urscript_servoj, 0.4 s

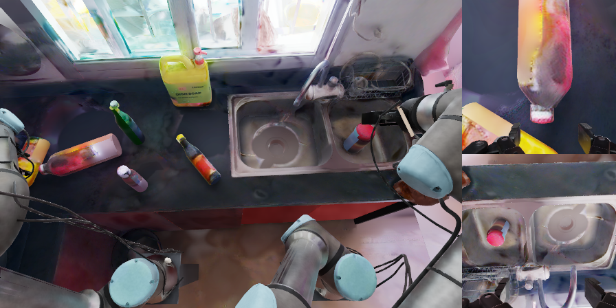R joints 45 -126 111 -94 -70 -41, 373 -360 412, 46 2 -89, 1 100 3, 87. L joints 133 -66 91 -111 -99 -68, 388 780 123, 6 -16 -98, -93 -37 0, 71. Camera 38 22 987, 40 1 -92, -2 -100 -2
servoj([0.7872, -2.1978, 1.9365, -1.6435, -1.2299, -0.7109]) # right
rq_move(1) # right
servoj([2.3186, -1.1528, 1.5903, -1.9448, -1.7334, -1.1940]) # left
rq_move(47) # left

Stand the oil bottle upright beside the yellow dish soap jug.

servoj([2.3142, -1.1246, 1.6042, -1.9879, -1.7338, -1.1982]) # left
rq_move(46) # left
